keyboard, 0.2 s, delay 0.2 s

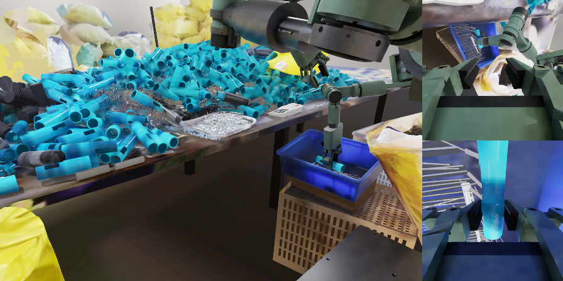R 559 571 1209, 16 98 12, 77 -21 60, 32. L 397 162 1064, 57 76 30, 68 -65 35, 45. Camera 329, 0 35 94, 100 0 0

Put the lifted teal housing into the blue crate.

R> a1 f5 w1 z15 L> x1
